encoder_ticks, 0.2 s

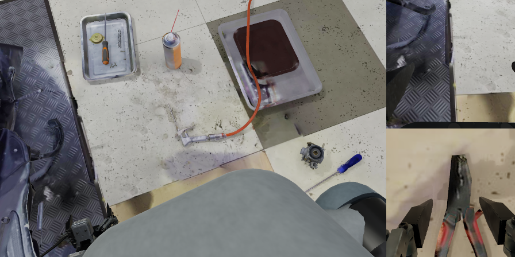R joints -92 57 0 103 107 38 62, 101 -271 18, 1 -21 -98, -100 -3 0, 55. L joints 116 -74 -30 -123 -11 14 -3, 295 220 233, 81 -9 -58, -12 -99 0, 101. Camera 77 1 1209, 30 -14 -94, -42 -91 0
1004,2695,2045,3225,3262,2477,2752,55,3368,1205,1708,647,1921,2204,2013,101

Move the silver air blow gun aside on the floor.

993,2704,2058,3222,3255,2469,2755,57,3368,1205,1708,647,1921,2204,2013,101
